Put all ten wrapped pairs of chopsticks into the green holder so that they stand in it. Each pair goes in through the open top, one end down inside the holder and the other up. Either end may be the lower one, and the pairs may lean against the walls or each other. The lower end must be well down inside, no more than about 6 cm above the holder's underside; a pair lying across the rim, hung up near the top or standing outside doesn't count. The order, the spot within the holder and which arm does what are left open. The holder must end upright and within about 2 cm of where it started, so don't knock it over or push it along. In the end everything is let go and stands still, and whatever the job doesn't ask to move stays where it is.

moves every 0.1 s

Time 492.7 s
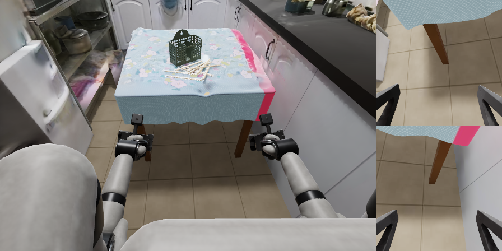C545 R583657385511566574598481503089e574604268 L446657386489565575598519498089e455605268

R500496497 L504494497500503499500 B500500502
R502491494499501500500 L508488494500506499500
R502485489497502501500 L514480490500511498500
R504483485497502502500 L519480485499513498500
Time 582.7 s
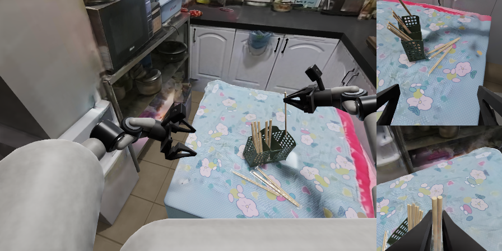C546 R592607391432547556566506575011e601585275 L508613343589545501501501400089e425582261

R514517512499507514500
R509524505500504509500
R505530498500502505500
R502533494
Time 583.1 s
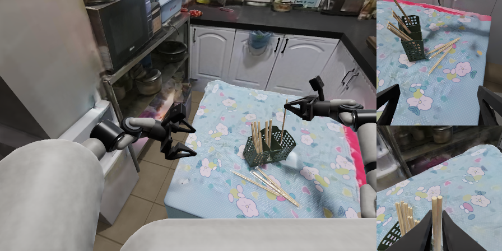C546 R596616393431540560569513571011e597586278 L508613343589545501501501400089e425582261

R501531492
R501532490
R500528491
R499522493
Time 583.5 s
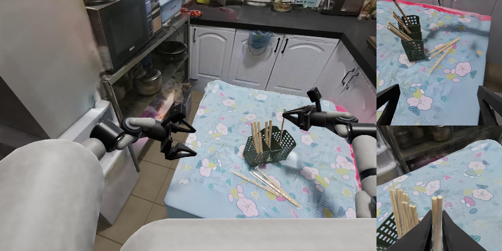C546 R597626390431539561570513571011e596588278 L508613343589545501501501400089e425582261

R499517494
R499516494
R499516494
R499514494
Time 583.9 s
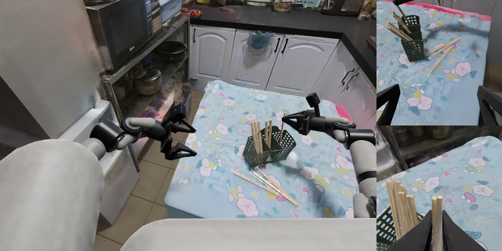C546 R598630389431539561570513570011e595588278 L508613343589545501501501400089e425582261

R498509496
R498509496
R498510495
R498512495
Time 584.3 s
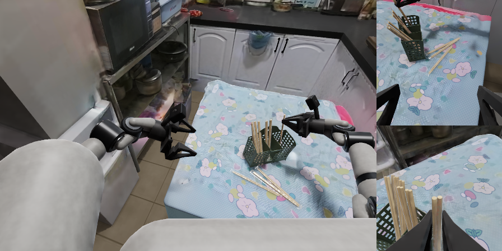C546 R598632388431539561570513570011e595588278 L508613343589545501501501400089e425582261

R498510496
R498507497499499500514
R497503498500499500513
R498503498500500500508
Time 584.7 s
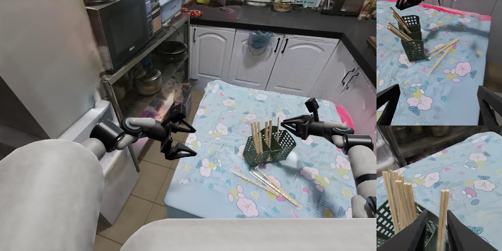C546 R599634388431539561570513570022e595589278 L508613343589545501501501400089e425582261

R498503498
R497502498
R498502498
hold
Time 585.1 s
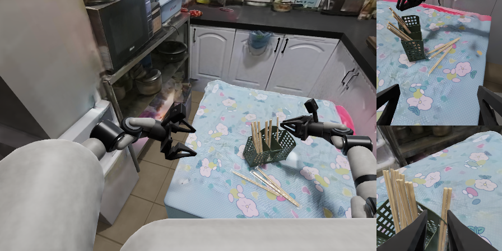C546 R598635387431539561570514570022e595589278 L508613343589545501501501400089e425582261

hold
hold
hold
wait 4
R508498493500500500508
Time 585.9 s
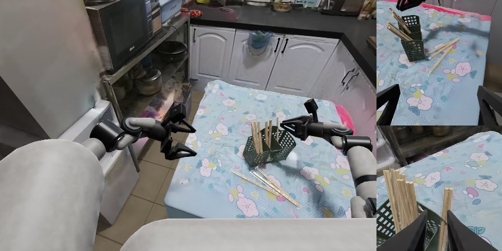C546 R598635387431539561570513570024e595589277 L508613343589545501501501400089e425582261

R516498486500500500508
R524499479499500500505
R529498475
R527496474
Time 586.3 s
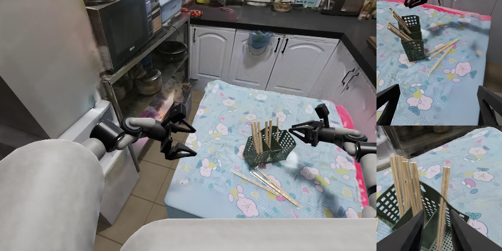C546 R606635379431540561570513570030e598591271 L508613343589545501501501400089e425582261

R524497473
R510501470497498496500
R499504468494497492500
R484506474492497489500
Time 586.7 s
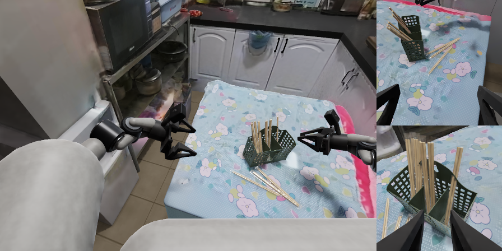C546 R608635368432548556568512572030e601593260 L508613343589545501501501400089e425582261

R478510478491498487500
R471509484491496486500
R470510486490496486500
R470508489490496485500
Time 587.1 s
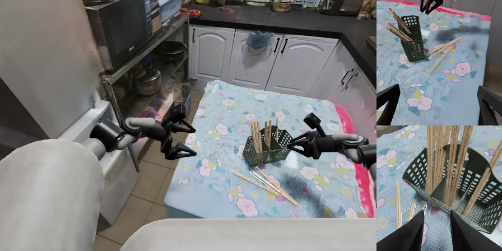C546 R596639362441566546567508574030e603593252 L508613343589545501501501400089e425582261

R471507491491496485500
R471508491491496486500
R472508492491496486500
R473507494492496485500
